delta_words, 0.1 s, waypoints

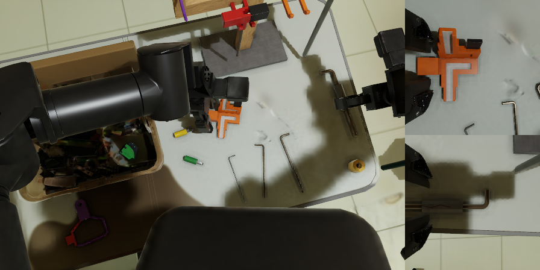R 385 759 273, -10 96 25, 97 4 24, 41. L 21 794 245, 25 97 -3, -11 0 -99, 41. Camera 780, 0 97 23, 100 0 0

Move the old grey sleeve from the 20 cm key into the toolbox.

R right 7 down 2 away 4 cw 1 tipright 2 open 1 L right 0 tipaway 0 open 1
